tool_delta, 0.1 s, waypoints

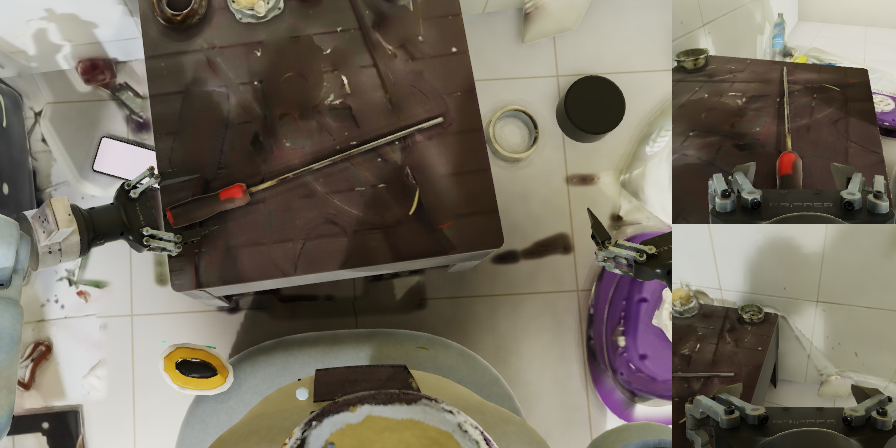R 342 1067 197, -24 60 77, 95 -2 32, 103. L -180 1256 222, 81 50 30, 34 0 -94, 74. Camera 1674, 0 99 15, 100 0 0

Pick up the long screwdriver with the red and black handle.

L483498532502500499489
